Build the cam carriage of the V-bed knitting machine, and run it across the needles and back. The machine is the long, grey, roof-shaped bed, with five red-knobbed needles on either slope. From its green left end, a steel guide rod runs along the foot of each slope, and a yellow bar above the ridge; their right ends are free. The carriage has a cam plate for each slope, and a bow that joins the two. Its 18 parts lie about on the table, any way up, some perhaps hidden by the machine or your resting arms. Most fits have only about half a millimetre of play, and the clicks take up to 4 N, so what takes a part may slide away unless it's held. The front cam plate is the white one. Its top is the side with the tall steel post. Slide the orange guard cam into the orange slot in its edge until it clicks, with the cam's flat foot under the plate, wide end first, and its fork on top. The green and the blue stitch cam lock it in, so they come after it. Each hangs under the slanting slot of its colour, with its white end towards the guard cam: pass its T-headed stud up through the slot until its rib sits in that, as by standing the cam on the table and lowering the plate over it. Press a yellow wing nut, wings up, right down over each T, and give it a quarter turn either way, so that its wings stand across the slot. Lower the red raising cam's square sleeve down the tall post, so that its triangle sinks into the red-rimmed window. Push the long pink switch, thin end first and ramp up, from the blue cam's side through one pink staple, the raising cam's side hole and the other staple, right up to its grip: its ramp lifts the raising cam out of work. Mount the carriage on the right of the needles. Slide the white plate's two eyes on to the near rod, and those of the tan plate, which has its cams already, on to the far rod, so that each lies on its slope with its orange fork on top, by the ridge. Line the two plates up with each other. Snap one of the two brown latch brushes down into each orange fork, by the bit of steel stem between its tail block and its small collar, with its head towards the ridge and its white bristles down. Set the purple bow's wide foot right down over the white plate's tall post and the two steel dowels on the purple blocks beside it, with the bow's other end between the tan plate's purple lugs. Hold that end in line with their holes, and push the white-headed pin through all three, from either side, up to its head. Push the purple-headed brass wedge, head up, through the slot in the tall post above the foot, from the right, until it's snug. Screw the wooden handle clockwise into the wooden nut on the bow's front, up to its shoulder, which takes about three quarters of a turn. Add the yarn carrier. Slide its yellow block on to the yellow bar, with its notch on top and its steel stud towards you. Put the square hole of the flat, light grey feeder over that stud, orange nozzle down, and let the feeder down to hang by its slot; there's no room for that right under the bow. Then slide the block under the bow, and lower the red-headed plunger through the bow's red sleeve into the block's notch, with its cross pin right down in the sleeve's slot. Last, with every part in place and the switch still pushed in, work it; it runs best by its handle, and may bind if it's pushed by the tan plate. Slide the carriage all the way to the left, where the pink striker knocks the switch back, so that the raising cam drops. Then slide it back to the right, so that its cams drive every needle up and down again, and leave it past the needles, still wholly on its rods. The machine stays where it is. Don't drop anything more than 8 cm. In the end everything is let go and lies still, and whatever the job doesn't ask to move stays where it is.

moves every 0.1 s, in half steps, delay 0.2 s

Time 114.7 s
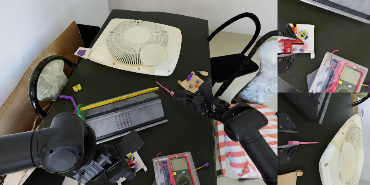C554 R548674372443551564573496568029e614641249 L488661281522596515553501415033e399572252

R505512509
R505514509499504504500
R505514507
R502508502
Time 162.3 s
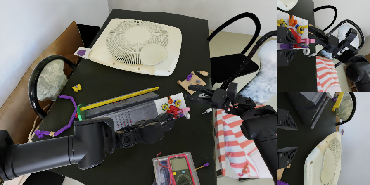C554 R561663373424531556557492582041e617640248 L535647325574541553526556421011e408596262

R525504545499514504500 L522526531510498503490
R523506543499514504500 L517534526508498503490
R531508556499520506500 L523544529512500503490
R533512561499522506500 L527552530511500505490
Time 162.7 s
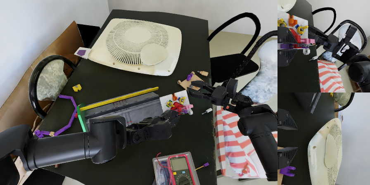C554 R566664382429530564565494576041e613640252 L540651331573539556525562425011e414600267

R523506543499514504500 L516540520507500505490
R518502536499512504500 L510534515e518528502
R520504537499512504500 L506534513504498501490e514530498
R516504532499510504500 L507532509
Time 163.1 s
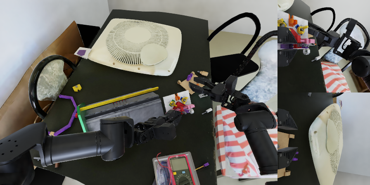C554 R572667391436528572574497567041e610640256 L544659335572537558523567429011e420605270

R515502526500508502500 L505524507
R511500522500508502500 L503520506
R508500519500506502500 L501518506
R506502515500504502500 L503514506502500500490
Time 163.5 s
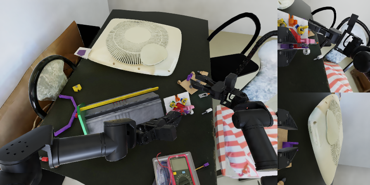C554 R575668397441527576578499562041e607640260 L545665336572537559523567429011e423609270

R508502515500504500500 L503514506
R506502513500506500500 L501514504
R504500513 L501514504502500502490
R501502508 L501510504
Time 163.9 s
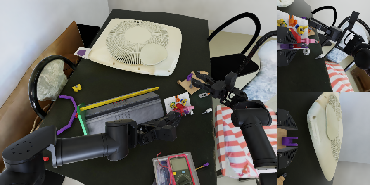C554 R577668400443527578581499559041e606639262 L546668337572537559523567430011e424610270

R501500506 L500504502
hold
hold
hold
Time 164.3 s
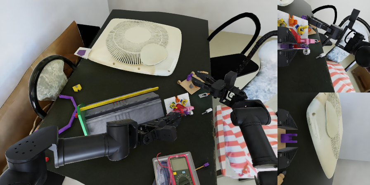C554 R577668401444527578581499559041e606639262 L546669337572537559523568430011e425611271

hold
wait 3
L496502501
L494502499
L488500497
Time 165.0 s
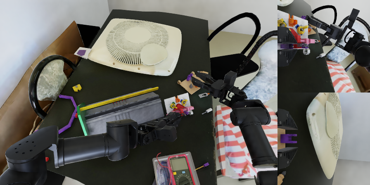C554 R577668401443527578581499559041e606639262 L546669337572537559523568430011e424611270

L485498494
L483498494
L483498494
L480500496
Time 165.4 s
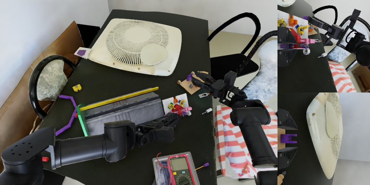C554 R577668401443527578581499559041e606639263 L543669336572537559523568430011e422610269

L479500493
L469500490
L461500487
L457500487
